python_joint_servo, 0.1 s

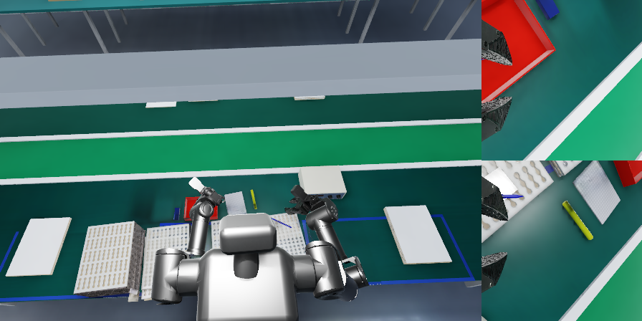R joints 1 -29 7 -106 17 44 57, 436 -249 113, 37 42 -83, 78 -63 3, 43. L joints -12 1 -7 -90 57 27 71, 519 232 105, 44 35 -83, 75 -64 14, 43. Camera -132 3 1427, 56 0 -83, -3 -100 -2
right.servo_j([0.014, -0.505, 0.122, -1.855, 0.291, 0.773, 0.993])
right.gripper.move(0.043)
left.servo_j([-0.213, 0.011, -0.125, -1.565, 0.998, 0.472, 1.232])
left.gripper.move(0.043)

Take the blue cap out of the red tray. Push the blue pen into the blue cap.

right.servo_j([0.034, -0.556, 0.227, -1.863, 0.328, 0.746, 1.031])
right.gripper.move(0.042)
left.servo_j([-0.359, 0.010, -0.148, -1.354, 1.188, 0.298, 1.435])
left.gripper.move(0.042)
